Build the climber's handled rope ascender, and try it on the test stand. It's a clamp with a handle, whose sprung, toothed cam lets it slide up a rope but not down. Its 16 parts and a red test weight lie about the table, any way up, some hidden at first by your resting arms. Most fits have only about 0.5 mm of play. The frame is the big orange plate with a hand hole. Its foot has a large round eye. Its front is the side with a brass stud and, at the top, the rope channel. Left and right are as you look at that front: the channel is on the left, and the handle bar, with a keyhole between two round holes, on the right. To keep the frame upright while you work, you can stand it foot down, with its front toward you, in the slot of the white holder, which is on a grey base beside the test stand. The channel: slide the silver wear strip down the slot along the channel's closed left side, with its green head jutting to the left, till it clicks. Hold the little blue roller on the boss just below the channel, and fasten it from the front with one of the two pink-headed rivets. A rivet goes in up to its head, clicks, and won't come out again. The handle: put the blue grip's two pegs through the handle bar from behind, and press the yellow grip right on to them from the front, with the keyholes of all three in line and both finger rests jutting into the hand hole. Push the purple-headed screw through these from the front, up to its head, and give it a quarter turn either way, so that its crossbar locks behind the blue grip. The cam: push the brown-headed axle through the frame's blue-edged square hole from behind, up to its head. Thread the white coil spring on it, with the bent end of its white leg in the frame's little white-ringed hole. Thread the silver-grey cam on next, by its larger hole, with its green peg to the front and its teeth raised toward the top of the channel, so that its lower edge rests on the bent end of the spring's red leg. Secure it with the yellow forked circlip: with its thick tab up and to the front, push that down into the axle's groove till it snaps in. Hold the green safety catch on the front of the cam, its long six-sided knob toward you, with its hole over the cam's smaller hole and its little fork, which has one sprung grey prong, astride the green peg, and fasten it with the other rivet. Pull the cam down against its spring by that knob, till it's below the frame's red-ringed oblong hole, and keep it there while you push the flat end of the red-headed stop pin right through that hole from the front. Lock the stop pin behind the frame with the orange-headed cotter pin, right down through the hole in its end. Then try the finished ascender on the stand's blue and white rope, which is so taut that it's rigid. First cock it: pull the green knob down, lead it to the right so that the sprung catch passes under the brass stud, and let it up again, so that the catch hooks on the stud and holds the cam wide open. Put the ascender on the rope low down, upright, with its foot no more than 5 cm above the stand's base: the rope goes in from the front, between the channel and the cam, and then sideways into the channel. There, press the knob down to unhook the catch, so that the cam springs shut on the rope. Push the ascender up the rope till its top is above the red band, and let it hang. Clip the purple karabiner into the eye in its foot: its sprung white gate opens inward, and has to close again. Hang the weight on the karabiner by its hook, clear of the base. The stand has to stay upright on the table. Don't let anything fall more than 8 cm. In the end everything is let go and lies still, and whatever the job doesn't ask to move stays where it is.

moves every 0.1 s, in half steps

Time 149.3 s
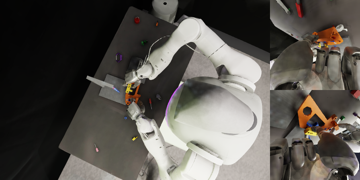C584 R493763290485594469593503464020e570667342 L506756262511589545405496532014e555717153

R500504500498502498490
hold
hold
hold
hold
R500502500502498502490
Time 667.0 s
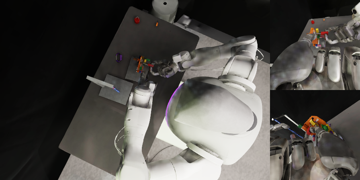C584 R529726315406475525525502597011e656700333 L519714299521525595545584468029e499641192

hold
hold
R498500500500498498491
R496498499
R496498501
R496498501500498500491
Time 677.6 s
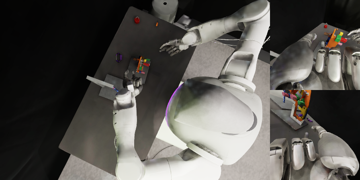C584 R548749349405505468487404524023e644662355 L495721304494506600572569500029e497654191

R503506523521490497500 L492506511503496494500
R505506525525488495500 L490508513503494494500
R503504521521490497500 L490506513503494494500
R503504521521490497500 L495502505
R503504525525488497500
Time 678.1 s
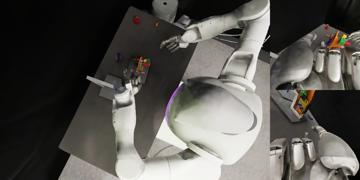C584 R550751355410516460482402502023e643659355 L493722306490505599575566504030e497656193

R503504521521490497500
R501504520521488497500
R501502526525484495500e506506499
R502502518519490496500
R498500518518490498500
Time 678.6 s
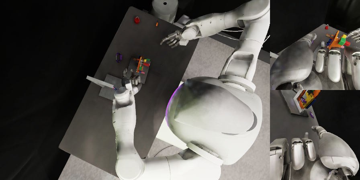C584 R550752361415527454480404480023e643660355 L493722306490505599575566504030e497656193

R499502524525484497500
R500502518518488498500
R498502518519488496500
R495502524525484495500
R496500518516490498500e472474512
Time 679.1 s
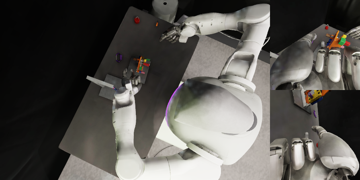C584 R550753367423539450481411459023e647666353 L493722306490504599575566504030e497657192

R494496517516488500500e438434528
R494492531529480498500e427420531 Le501510496
R489492537537474497500e419418530 Le501510496
R485490540541472497500e407412532
R481490540543468496500e397404533
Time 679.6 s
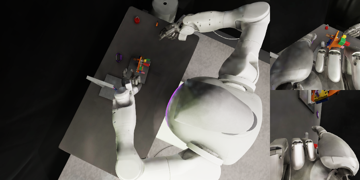C584 R549754372431550448486420441023e644665355 L493722306490504599575566505030e497658192

R479490538543466496500e387398533
R481492540545466496500e383394533
R482492542547466496500e381392531
R488494545547466496500e383392527
R493494550549468494500e390394524
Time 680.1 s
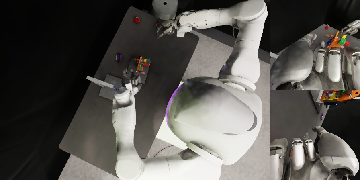C584 R546755376443564449498437422023e637662357 L493722306490504599575566505030e497658192

R500492544539476495500e407406520
R511486558543476496500e426416512
R517484569549474494500e451438506
R507488551541474495500e475472503
R500498528531478496500
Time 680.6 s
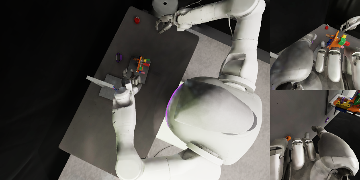C584 R547754386454580461514463408023e625651359 L493722306490504599575566505030e497658192

R499502522529478496500
R499502522529476496500
R499502520527476495500e500506502
R499502520527476497500e506510503
R499502520527476497500
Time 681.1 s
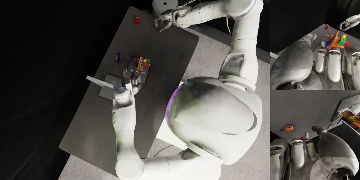C584 R546754394465591477536490407023e622651359 L493722306490504599575566505030e497658192

R498500518527476495500
R498500516525476495500
R496500514525474495500e502506502
R496502514525474493500e506510503
R500504516525476493500
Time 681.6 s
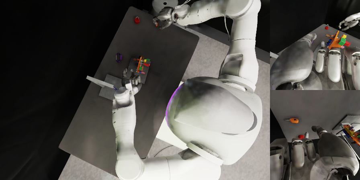C584 R546754398474596493557509419023e620651360 L493722306490504599575566505030e497658192

R498502512525474495500
R499502510523474493500
R499502510523474493500e502508502
R499502510523472493500e510512503
R501504506513486496500
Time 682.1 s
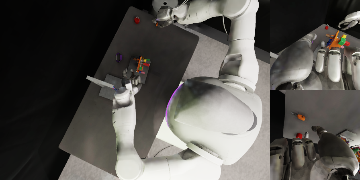C584 R545755402480598508575521438023e618652360 L493722306490504599575566505030e497658192

R499502504510486497500
R499502506517478494500
R499502506513484494500e510510503
R499502506511486495500e516514504
R505506507513484496500 Le501510496
